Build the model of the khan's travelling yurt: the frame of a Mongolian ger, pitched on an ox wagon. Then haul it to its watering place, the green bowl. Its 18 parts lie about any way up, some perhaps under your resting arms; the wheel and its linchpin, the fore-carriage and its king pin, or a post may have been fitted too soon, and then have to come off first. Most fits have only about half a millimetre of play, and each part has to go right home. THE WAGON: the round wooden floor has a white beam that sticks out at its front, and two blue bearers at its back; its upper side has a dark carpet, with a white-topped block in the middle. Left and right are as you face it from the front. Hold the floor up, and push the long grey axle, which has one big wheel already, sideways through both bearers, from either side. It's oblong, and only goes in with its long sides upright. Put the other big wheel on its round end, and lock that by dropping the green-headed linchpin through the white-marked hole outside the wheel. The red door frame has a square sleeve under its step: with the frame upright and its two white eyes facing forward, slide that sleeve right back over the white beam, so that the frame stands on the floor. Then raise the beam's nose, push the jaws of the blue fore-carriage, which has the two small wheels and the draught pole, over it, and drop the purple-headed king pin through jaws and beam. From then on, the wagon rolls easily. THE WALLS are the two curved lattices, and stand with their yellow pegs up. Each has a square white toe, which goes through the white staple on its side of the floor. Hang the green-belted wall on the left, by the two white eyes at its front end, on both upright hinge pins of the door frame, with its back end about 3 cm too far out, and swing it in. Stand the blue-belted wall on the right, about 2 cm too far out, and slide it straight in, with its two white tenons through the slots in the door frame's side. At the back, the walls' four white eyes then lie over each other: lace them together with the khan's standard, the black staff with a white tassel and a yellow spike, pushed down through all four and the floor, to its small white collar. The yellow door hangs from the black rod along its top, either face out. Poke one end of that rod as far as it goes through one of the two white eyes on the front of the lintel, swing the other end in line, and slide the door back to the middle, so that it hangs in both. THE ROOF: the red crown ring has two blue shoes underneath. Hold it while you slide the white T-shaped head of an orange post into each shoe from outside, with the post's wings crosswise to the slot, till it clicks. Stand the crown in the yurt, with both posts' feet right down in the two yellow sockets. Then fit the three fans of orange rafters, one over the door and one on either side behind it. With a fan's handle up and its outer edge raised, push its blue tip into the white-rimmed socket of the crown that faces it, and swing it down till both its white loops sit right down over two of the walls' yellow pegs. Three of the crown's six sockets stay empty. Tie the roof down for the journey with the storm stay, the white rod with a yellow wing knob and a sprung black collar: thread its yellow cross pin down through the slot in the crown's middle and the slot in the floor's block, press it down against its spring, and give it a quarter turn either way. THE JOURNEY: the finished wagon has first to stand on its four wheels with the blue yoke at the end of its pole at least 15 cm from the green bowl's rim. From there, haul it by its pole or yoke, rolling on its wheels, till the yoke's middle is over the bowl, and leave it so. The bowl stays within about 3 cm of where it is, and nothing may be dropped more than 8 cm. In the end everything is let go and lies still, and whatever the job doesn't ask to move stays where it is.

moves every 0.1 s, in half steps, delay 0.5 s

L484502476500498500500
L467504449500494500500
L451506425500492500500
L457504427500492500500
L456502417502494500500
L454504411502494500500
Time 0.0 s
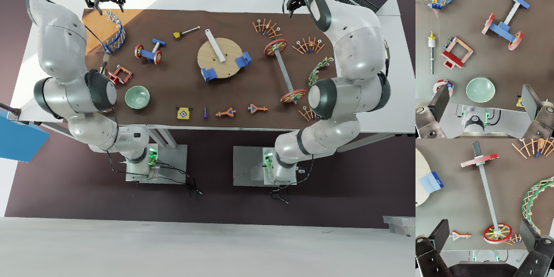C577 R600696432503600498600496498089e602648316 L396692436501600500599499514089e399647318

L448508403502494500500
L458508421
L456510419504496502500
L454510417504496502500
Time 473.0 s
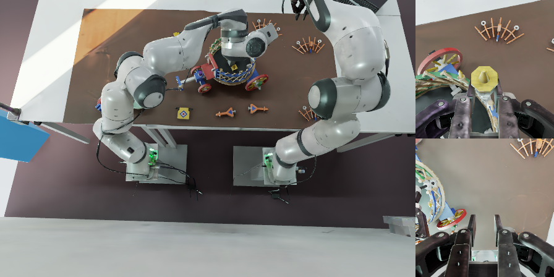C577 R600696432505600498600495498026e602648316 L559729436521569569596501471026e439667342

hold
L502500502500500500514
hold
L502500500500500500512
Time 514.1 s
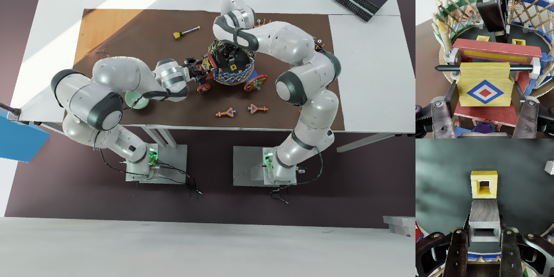C577 R530760423509597476593501537034e580661339 L498755412576542550555501416066e408647314

L498500508
L498500508
L498500506
L500500506
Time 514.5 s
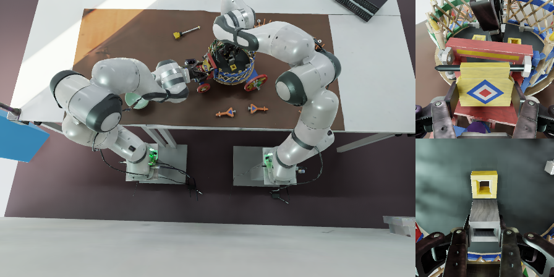C577 R530760423509597476593501537034e580661339 L498755411576542550554501416066e407647313

L500500504
L502500504
L504500500
L506500496
L508500492
L510500486
L512500482
L514500480500502502490
L514500478
L516498476
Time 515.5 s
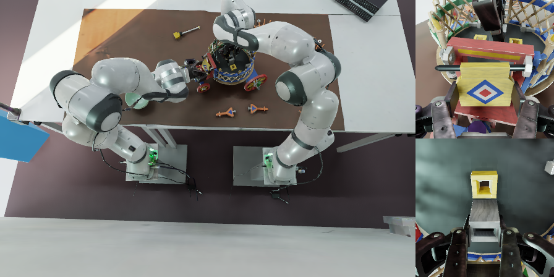C577 R530760423508597476593501537034e580661339 L498755412576542550555500417066e407647313

L514496478
L514496482
L512494484
L510494484
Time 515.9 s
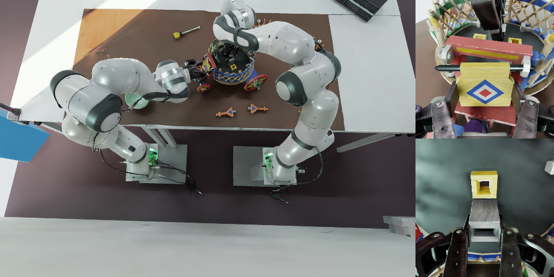C577 R531760423509597476593501537034e580661339 L499755410575543551556499417066e407647313

L510494486
L510494486
L508496488
L504496492
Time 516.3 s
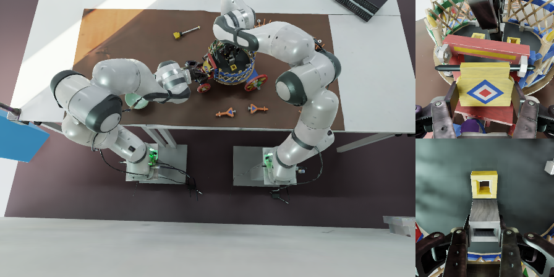C577 R531760423509597476593501537034e580661339 L499756410575543551556499417066e407647313

L500498496
hold
hold
hold
hold
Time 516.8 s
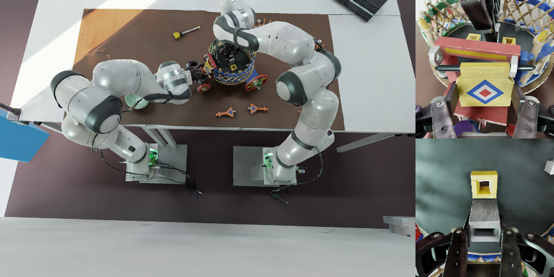C577 R531760423509597476593501537034e580661339 L500755408575543550555500417066e407647312

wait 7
L502498502
L504498502502504498490
L504498502502506496490
L506500502502508496490
L506500502502510496490
L506502502502510496490
L506502500502510496490
L508504500502512496490
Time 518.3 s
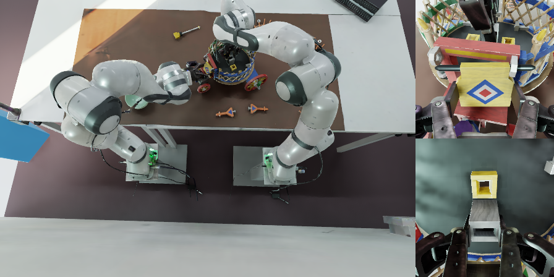C577 R530760423509597476593501538034e580661339 L500755408576542550555501417066e407647312

R502504498 L508504502502512496490
R502504500 L508506502500512496490
R504504500 L508506502500512496490
R504504500 L510506502500512496490
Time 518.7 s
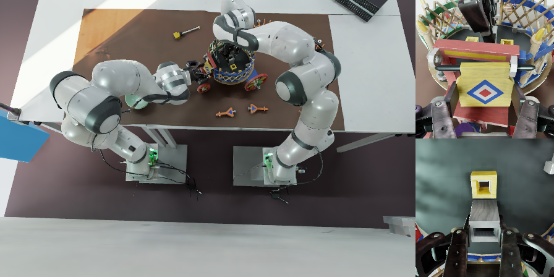C577 R530759423509597476593501538034e580661339 L501754408577540549553501415066e407647312

R504504500 L510508502498512494490
R502504500 L510508502498512494490
R502504500 L510508502498510494490
R502504500 L510508502496510494490
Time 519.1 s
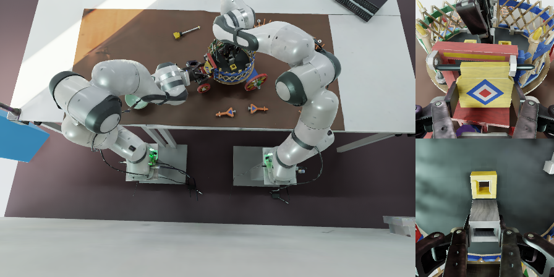C577 R530759423509597476593501538034e580661339 L501754408580537547550502413066e407647313

L510508502496512494490
L508508502498512494490
L508508502496512494490
L508508502496512494490
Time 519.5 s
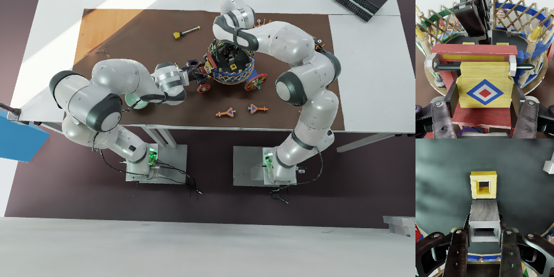C577 R530759423509597476593501538034e580661339 L501754408582535545547503412066e407647314

L508508502496512494490
L508508502496510494490
L506508500494508494490
L506508500494508496490
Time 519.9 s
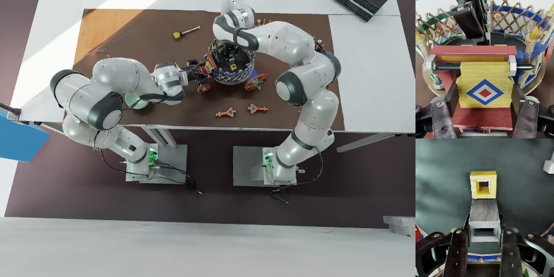C577 R530759423509597476593501538034e580661339 L502754409584532543545503411066e407647315

L504508500494508498490
L504506500494506498490
L504506502494504498490
L504506502
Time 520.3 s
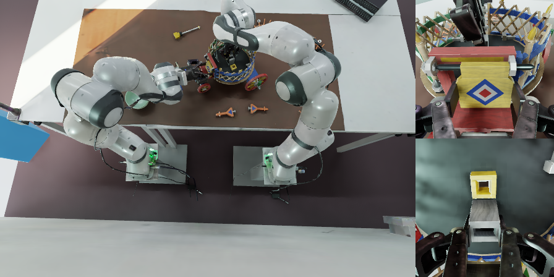C577 R531759423509597476593501537034e580661339 L502754409586530541542503409066e408647316

L504504504
L504504504
L504502504
L504502504
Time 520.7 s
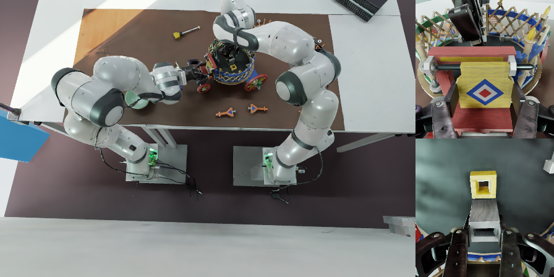C577 R530760423509597476593501537034e580661339 L502754408587530539540501408066e408647317

L504502504
L502502504
L502502502
hold
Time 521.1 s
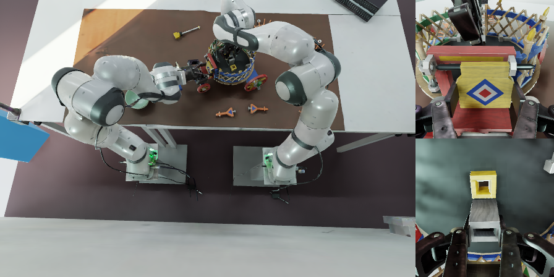C577 R530760423509597475593501537034e580661339 L502755408588530538539500408066e408648317

hold
L502502502502500498490
L502502504504500496490
L502502504506502492490
L502502504506502490490
L502502504506502492490
L500500502508500496490
R496498498 L498500502508500498490
R496498498 L498498502508500498490
R496498498 L498498502508500498490
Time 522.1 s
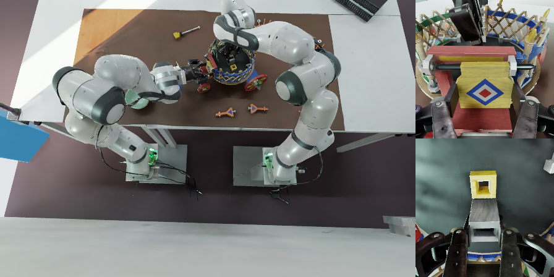C577 R531760423509597476593501537034e580661339 L503755409589528537539499408066e409648318

R496498498 L498498502506500498490
R496498498 L496500500
R496498498 L496500500
R496498498 L496500500
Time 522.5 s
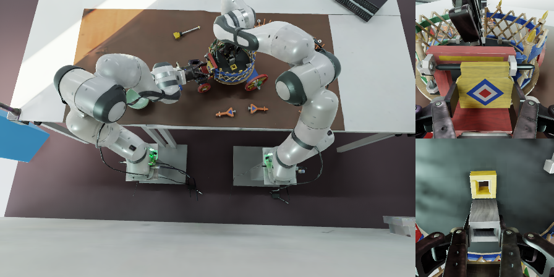C577 R531760423509597476593501537034e580661339 L503755409589526537538499408066e409648320

R498498498 L496500500
L496500500
hold
hold
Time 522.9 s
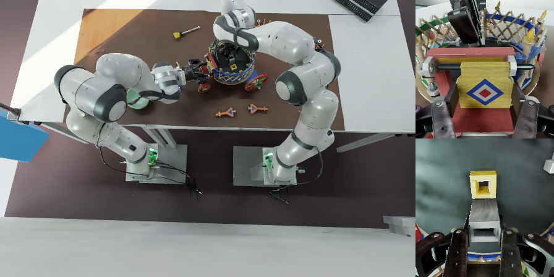C577 R531760423509597476593501537034e580661339 L504755409590525537538501407066e409648320

hold
hold
L498500500500496500490
L496498502
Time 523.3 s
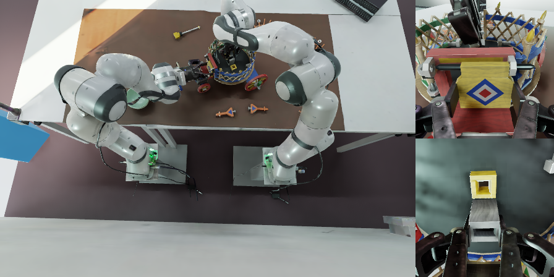C577 R531760423509597476593501537034e580661339 L503755409590524537538501408066e409648320

R500498496 L496498504
R500498496 L494498506
R500498496 L494498510
R500498496 L492498514
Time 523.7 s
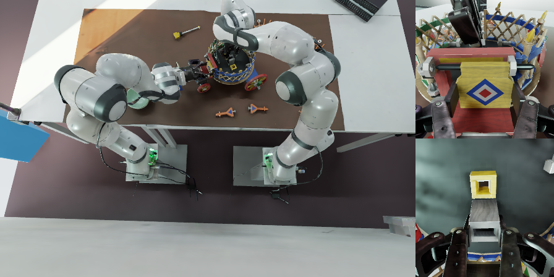C577 R530760424509597476593501537034e580661339 L503755409589524538539501408066e409648320

R500498496 L490498518
R500498496 L490498520
R502498496 L490498522
R502498496 L492500520
R502498498 L494500518
R504498498 L496500516
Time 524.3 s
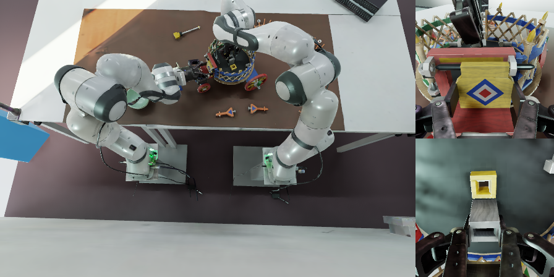C577 R530760424509597476593501537034e580661339 L503755410589524539540501408066e409648320

R504498498 L498500514
R504498498 L498500514
R504498498 L498500514
R504498498 L498500514
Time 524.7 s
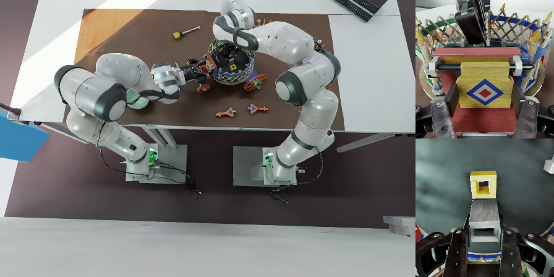C577 R530760423509597476593501538034e580661339 L502755411589524540541501409066e409648320

R504498498 L498500514
R504498498 L498500512
R504498496 L500500510
R504498496 L500500508
R504498494 L498500508
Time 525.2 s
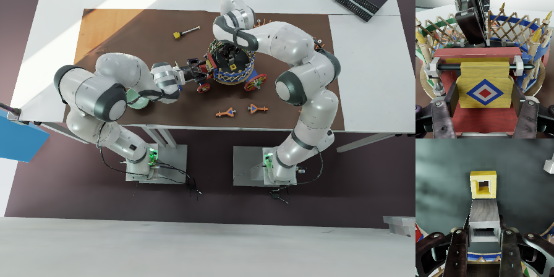C577 R530760423509597476593501538034e580661339 L502755411589524539539502408066e409648320

R502498494 L498500506
R502498494 L498500504
R502498494 L498500504
R502498494
